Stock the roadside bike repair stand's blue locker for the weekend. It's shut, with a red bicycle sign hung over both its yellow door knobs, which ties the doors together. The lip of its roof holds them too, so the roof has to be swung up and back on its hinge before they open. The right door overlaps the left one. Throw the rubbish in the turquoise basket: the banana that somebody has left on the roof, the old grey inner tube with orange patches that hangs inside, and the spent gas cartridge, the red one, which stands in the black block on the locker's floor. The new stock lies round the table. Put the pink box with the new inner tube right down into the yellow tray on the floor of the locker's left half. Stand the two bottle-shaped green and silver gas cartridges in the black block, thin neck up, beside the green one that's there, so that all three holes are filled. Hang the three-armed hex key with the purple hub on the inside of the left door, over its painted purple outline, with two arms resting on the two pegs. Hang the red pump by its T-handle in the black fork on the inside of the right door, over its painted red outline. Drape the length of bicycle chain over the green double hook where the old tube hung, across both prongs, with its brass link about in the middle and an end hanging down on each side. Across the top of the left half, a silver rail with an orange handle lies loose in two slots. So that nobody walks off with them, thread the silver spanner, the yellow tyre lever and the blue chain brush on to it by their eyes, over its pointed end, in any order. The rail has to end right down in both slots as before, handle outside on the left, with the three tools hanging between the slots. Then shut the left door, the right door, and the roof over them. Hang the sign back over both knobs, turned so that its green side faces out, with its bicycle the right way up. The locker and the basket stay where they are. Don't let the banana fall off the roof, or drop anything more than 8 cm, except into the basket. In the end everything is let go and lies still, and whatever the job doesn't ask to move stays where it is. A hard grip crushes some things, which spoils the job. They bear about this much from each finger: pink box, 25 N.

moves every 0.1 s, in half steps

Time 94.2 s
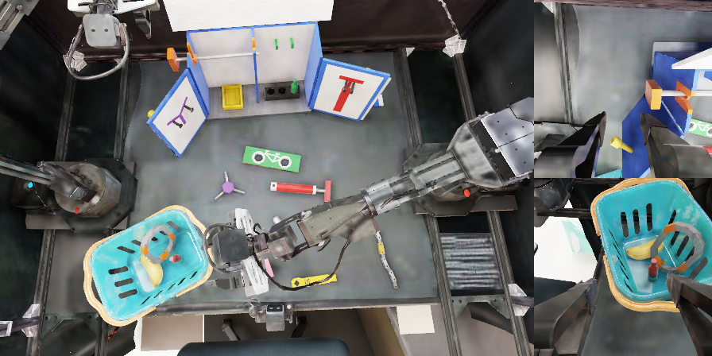C575 R473650243415544470470507595059 L433633359500600500600500510032

R576526507492488506505
R558520507495492507500
R550524507495492504500
R538522508497500505500
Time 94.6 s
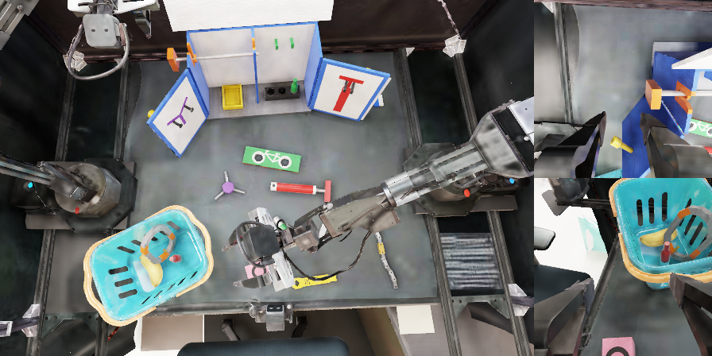C575 R482653242417540462462508592062 L433633359500600500600500510032

R549528509495502507500
R563536507490504506500
R554528502490504503500
R554538499495502504500
